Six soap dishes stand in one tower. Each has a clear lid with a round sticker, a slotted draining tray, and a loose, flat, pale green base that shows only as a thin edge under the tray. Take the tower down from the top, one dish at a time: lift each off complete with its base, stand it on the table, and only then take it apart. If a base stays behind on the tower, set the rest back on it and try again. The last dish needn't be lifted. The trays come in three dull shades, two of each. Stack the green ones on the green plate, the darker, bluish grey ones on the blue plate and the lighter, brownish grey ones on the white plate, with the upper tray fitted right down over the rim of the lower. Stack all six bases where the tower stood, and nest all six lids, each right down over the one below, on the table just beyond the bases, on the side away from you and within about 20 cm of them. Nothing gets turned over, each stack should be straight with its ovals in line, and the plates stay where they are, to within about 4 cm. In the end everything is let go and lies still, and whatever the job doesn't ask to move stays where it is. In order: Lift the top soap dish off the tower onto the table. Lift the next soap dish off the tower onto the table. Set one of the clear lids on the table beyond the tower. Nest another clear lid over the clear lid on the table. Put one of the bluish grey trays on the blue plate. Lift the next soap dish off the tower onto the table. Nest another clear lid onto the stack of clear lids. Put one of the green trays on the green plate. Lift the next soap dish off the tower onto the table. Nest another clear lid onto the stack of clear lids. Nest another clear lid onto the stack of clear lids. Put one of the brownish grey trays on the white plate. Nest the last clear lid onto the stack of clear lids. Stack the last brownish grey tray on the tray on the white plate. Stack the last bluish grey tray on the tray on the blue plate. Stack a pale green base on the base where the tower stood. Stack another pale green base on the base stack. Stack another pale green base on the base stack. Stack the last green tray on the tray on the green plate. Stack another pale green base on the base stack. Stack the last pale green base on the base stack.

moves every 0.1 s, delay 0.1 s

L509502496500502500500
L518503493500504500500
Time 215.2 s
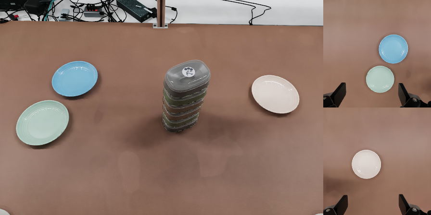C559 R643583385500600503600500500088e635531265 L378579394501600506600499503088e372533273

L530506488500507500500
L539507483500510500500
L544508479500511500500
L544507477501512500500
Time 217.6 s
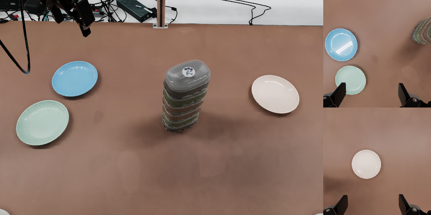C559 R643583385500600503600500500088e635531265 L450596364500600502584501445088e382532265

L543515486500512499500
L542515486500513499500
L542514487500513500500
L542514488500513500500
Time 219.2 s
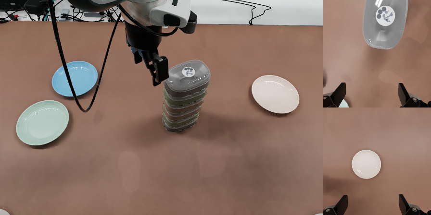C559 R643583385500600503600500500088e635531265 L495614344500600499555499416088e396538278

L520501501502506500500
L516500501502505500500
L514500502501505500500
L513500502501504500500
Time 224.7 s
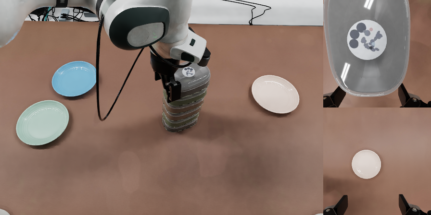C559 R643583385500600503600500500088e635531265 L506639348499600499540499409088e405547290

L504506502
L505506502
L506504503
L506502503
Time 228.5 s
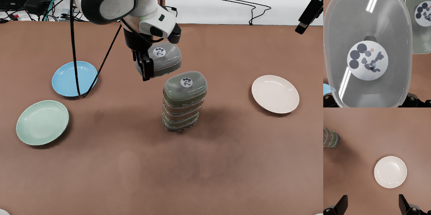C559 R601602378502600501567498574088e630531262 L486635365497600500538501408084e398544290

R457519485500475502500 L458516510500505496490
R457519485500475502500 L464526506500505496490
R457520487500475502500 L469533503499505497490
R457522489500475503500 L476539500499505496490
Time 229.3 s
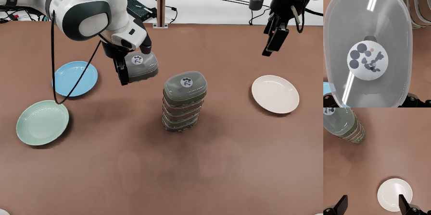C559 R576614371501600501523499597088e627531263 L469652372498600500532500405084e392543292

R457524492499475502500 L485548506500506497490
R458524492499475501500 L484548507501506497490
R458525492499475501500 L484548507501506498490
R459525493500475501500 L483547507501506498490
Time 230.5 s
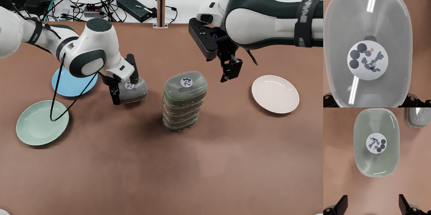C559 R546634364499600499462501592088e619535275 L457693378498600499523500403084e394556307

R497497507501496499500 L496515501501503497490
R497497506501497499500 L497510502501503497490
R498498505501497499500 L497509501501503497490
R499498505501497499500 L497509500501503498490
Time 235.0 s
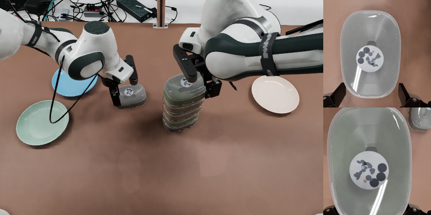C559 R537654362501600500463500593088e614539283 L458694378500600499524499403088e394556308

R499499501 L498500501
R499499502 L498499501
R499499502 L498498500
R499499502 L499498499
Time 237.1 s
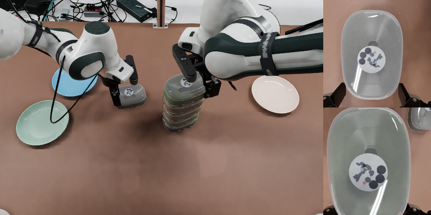C559 R537653362500600500463500593088e614539283 L458694378500600499525499403088e394556308

hold
hold
hold
hold
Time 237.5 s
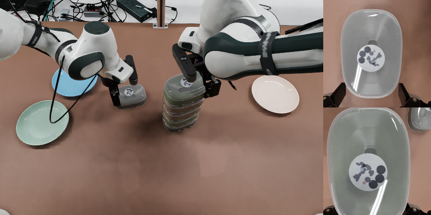C559 R537653362500600500463500593088e614539283 L457694378500600500525500403088e394556308

hold
R500500500500500500486
R500500500500500500486
R500500500500500500486
R500500500500500500491
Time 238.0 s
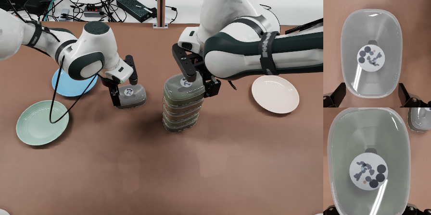C559 R537653362500600500463500593083e614539283 L457694378500600500525500403088e394556308

R500500500500500500491
R500500500500500500491
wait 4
L501501500500501500482
L501501500500501500482
L501501500500501500483
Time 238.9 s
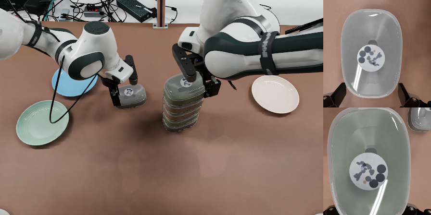C559 R537653362501600500463500593083e614539283 L457694378500600500525500403084e394556308

L501501501500500500491
L501501501500500500491
L501501501500500500491
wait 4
R501490499
R502480498
R504474488 L500491499
R507470478 L499482498
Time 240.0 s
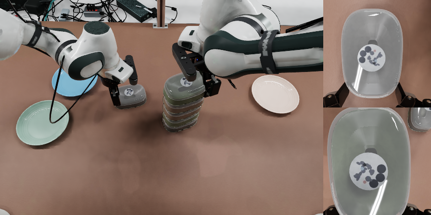C559 R537652362501600500463501593083e614539283 L457694378500600500524500403080e394556307

R511475464500501501490 L505472500
R515481452500503502490 L511463502
R518490443500504502490 L523466505
R521495440500505502490 L533474509
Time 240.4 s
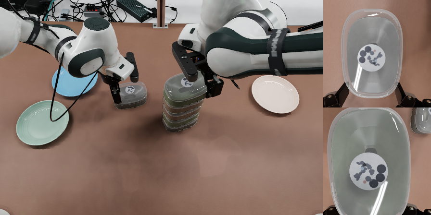C559 R537647356502600499462501593083e615537277 L459689379501600501524500403080e394555306

R521499440501505503490 L541485512
R520501443501505504490 L546495514
R518508446502505504490 L550504515
R517514450502505504490 L551510517498497501490
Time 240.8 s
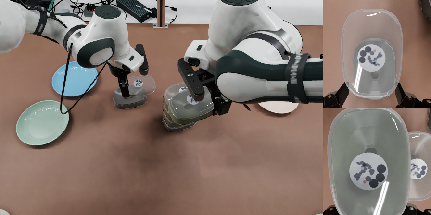C559 R542648341503600498465503594083e619533267 L469682381501600501522501402080e397556306

R514524457502505504490 L550512520498497501490
R512531464502505504490 L549513522499497501490
R509537473501506504490 L547512523500496502490
R507541479501506504490 L546512524500496502490
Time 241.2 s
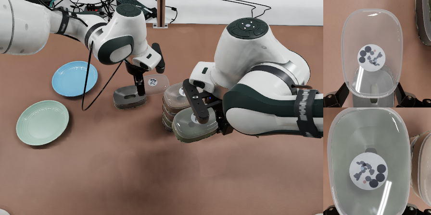C559 R545656330503600499467502594083e620532261 L484684384502600499521499402080e404565311

R505543484501506504490 L546514523500496502490
R502546487500505503490 L546516524501497502490
R501549489500505503490 L537524521501497503490
R500550492501504502490 L528531519501497503490
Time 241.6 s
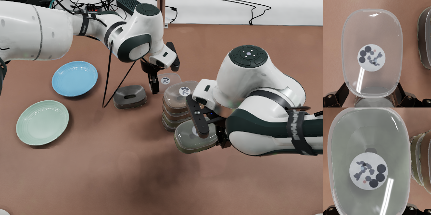C559 R547668325502600499471501596083e619533264 L497687388502600499522498402080e412577314

R500551493501504502490 L516533515501497503490
R501551493501504502490 L507531512502497503490
R501548493501504502490 L501524509502497503490
R503542495501503501490 L498515508502497503490
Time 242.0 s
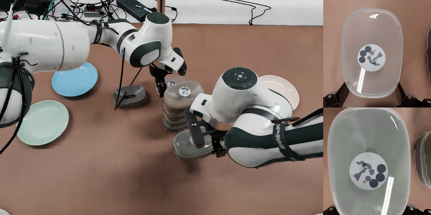C559 R547683323501600499475502597083e614536274 L502697390502600497522497403080e417588316

R503533496501503501490 L498508507503497502490
R502526497502502501490 L499503507503497502490
R501520498502502502490 L500501507503498502490
R500516499502501502490 L500501506503498502490
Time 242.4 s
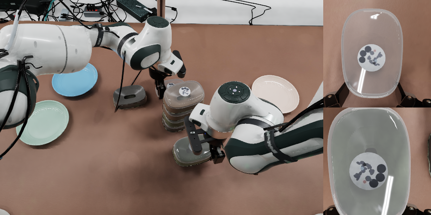C559 R547694322502600498477502597083e611540282 L502700390502600497523497403080e418591316

R500511500 L500501506503498502490
R501509500 L500501506503498502490
R501508501 L500501506503498502490
R501508501 L501501505503498502490
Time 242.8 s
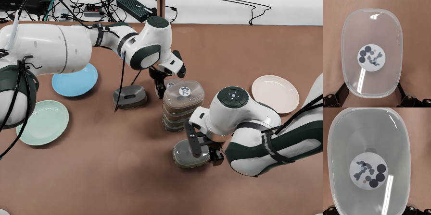C559 R548698321501600498477503597083e609542285 L501700391501600498523497403080e418591316

R500506501 L502501504
R500507500 L502501503
R501507500 L501501502
R500505501
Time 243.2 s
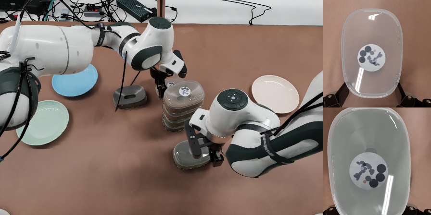C559 R548700321501600498477502597083e608543287 L502700392500600500524500403080e419591316

R500503501
L498500500
L498499499
R499500502503501501490 L499499498
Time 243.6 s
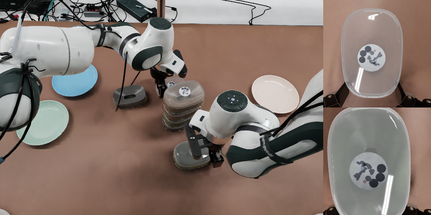C559 R548701321501600498477502597083e607543287 L502700392500600500524500403080e419592316

L499499498
L499499498
R502499498 L499499498
R503499498 L499499498
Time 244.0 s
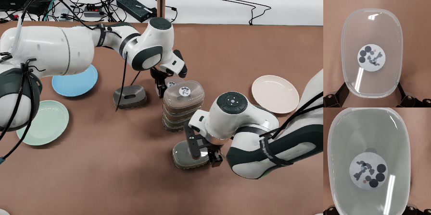C559 R547701322500600500477500597083e607544287 L502700392500600500524500403080e419592316

R504499499 L499499498
R504499499 L499499499
R503498499
R502498499
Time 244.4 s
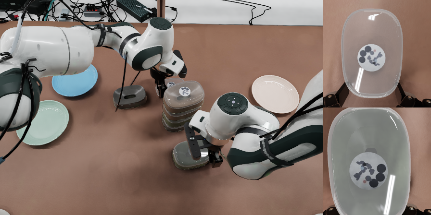C559 R548702321500600500478500597083e606544287 L502701392500600500524500403080e419592316

R501497500
R501497501
R501497501
R501497501
R501497501
R501497501
R501498500
hold
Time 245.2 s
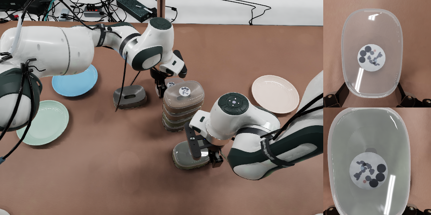C559 R548701321500600500478500597083e607543286 L502701392500600500524500403080e419592316

hold
hold
hold
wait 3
R500500500499500500514 L500500499500500500514
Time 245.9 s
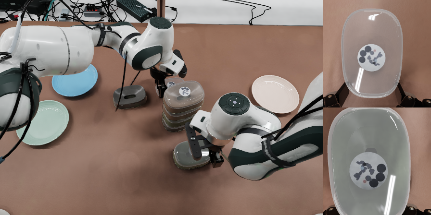C559 R548701321500600500478500597083e607543286 L502700392500600500525500403080e419592316

R500500500499500500506 L500500499500500500509
R500500499499500500506 L500500499500500500509
hold
R504494499 L492496496
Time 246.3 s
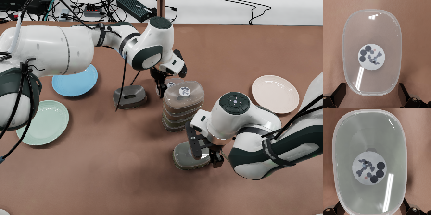C559 R548701322500600500478500598088e607543286 L502700392500600500525500403088e419591316

R509487500 L484491494
R506479501 L478479492
R501473501500498500500 L476467492
R494478498 L469466489
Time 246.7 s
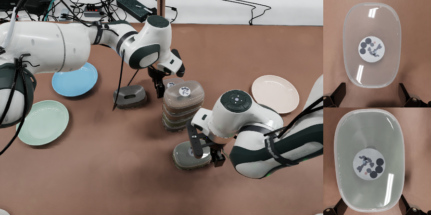C559 R549698322500600500478500598088e609542285 L499698391499600499525500403088e416587316

R488486494 L463470486
R490494493 L456481483
R493499494 L452490480
R495501495 L451497479
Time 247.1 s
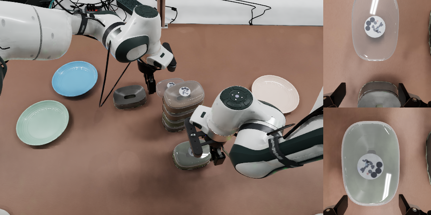C559 R547694322501600502476498597088e611539281 L489688389498600500525500403088e409574314

R496501496 L451499479
R495501496 L452498480500502498500
R495501496 L453497481500502497500
R495501497 L455496482500501497500
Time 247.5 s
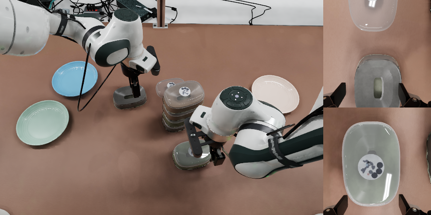C559 R547694322500600501477499597088e611539281 L474689384497600499524500403088e401564311

R496501498 L458496483501501497500
R497501500 L469496487501500497500
R498501502 L476496488501500497500
R499501503 L482497491500500497500
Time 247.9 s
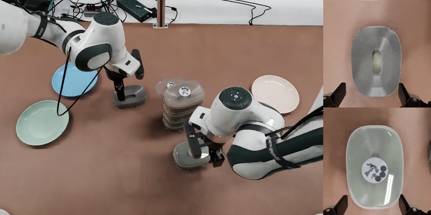C559 R546694320500600500476500597088e610539281 L461688380497600499523500403088e395557308

R500501504 L485498493500500496500
R500501503 L488498495500500496500
R499501501 L492498497501499496500
L494497498501499496500
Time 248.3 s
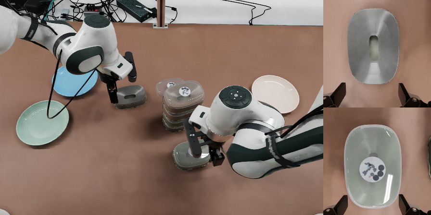C559 R546693321500600500476500597088e610539281 L455689378496600499523500403088e392554306

R499502499 L496497498501499496500
R499502499 L496497499501500496500
R499502500 L495497500500500496500
L494497500500499496500
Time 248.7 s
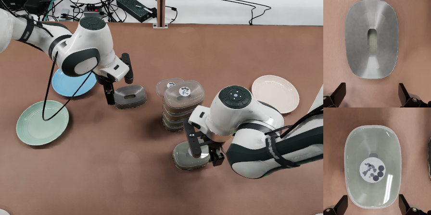C559 R546693321500600500476500597088e610539281 L452689376496600499522500403088e391552305

L497496501500499496500
L500496502501499496500
L503496502501499496500
L505496502501499496500
